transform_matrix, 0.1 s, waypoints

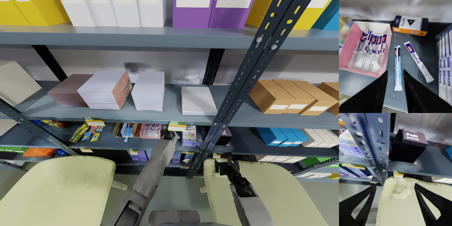R 413 -296 115, 79 -8 -61, 2 -99 16, 89. L 649 81 88, 66 15 -74, 12 -99 -8, 35. Base. Camera 157 60 842, 69 -1 -73, 0 -100 1
right matrix: 0.614 0.023 0.789 0.413 0.138 -0.987 -0.078 -0.296 0.777 0.156 -0.610 0.115; gripper: 0.089
left matrix: 0.741 0.125 0.660 0.649 0.036 -0.989 0.146 0.081 0.671 -0.085 -0.737 0.088; gripper: 0.035
base: 0.000 0.000 0.000

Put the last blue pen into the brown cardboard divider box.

right matrix: 0.615 0.020 0.788 0.413 0.133 -0.988 -0.079 -0.296 0.777 0.154 -0.610 0.114
left matrix: 0.745 0.124 0.656 0.629 0.047 -0.990 0.134 0.083 0.666 -0.069 -0.743 0.066; gripper: 0.036
base: 0.000 0.000 0.001
